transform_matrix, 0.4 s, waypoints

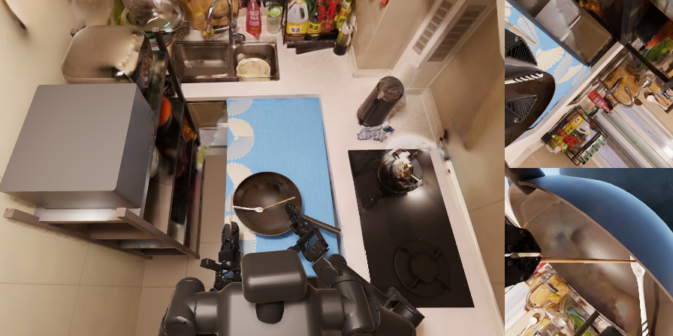R 402 -109 157, 86 33 -38, 0 76 66, 5. L 306 137 152, 99 -1 -11, 7 -71 70, 37. Camera 49 36 1350, 40 1 -92, 0 -100 -1
right matrix: -0.506 0.001 0.862 0.402 0.565 0.755 0.331 -0.109 -0.651 0.655 -0.383 0.157; gripper: 0.005
left matrix: 0.086 0.066 0.994 0.306 0.702 -0.712 -0.014 0.137 0.707 0.699 -0.107 0.152; gripper: 0.037

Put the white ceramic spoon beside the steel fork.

right matrix: -0.494 0.019 0.869 0.397 0.631 0.696 0.343 -0.068 -0.599 0.717 -0.356 0.167; gripper: 0.000
left matrix: 0.032 0.060 0.998 0.333 0.721 -0.692 0.019 0.144 0.692 0.719 -0.065 0.150; gripper: 0.038
